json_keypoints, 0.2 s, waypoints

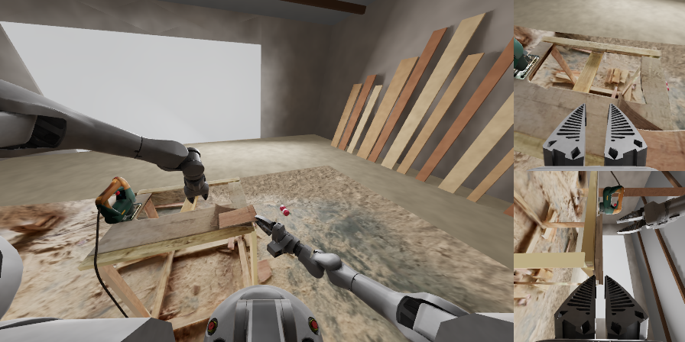R 453 22 749, 71 70 0, 1 -1 100, 21. L 491 334 856, 46 25 -86, 45 -89 -1, 54. Base. Camera -124 27 1338, 89 0 -46, -1 -100 0
{"right": {"points": [367.9, -62.4, 748.6, 453.0, 22.2, 728.2, 453.5, 21.7, 768.8]}, "left": {"points": [435.9, 304.4, 959.0, 507.4, 300.8, 855.8, 474.0, 366.8, 856.9]}, "base": [0.0, 0.0, 0.000]}

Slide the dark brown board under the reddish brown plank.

{"right": {"points": [369.0, -62.9, 749.5, 454.0, 21.9, 728.1, 454.5, 21.3, 771.1]}, "left": {"points": [435.8, 304.2, 958.9, 507.4, 300.3, 855.8, 473.8, 366.9, 856.9]}}
